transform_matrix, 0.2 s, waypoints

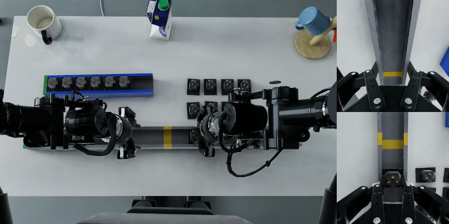R 273 -94 77, 0 26 -97, 100 -1 0, 33. L 274 82 55, 0 -31 -95, 100 -1 0, 62. Camera 149 -1 904, 23 -1 -97, -1 -100 1
right matrix: 0.006 1.000 0.002 0.273 0.966 -0.006 0.259 -0.094 0.259 0.000 -0.966 0.077; gripper: 0.033
left matrix: 0.007 1.000 0.003 0.274 0.951 -0.006 -0.310 0.082 -0.310 0.004 -0.951 0.055; gripper: 0.062

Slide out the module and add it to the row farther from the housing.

right matrix: 0.006 1.000 0.011 0.273 0.967 -0.009 0.256 -0.158 0.256 0.009 -0.967 0.078; gripper: 0.026
left matrix: 0.006 1.000 -0.001 0.274 0.951 -0.006 -0.309 0.082 -0.309 0.001 -0.951 0.055; gripper: 0.055
